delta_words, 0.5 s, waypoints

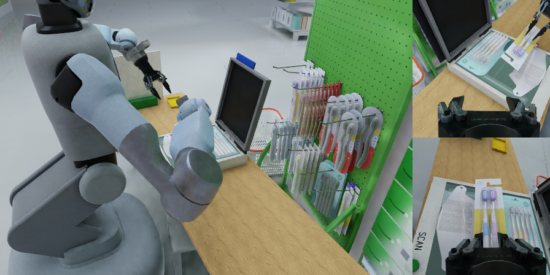R -50 649 1001, -5 73 68, 88 -30 38, 26. L -186 588 1267, 57 74 -35, -52 0 -85, 76. Camera 1229, 0 54 84, 100 0 0

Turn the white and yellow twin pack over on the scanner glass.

R right 15 down 49 away 44 tipnear 11 cw 1 tipleft 14 close 26 L down 1 tipaway 0
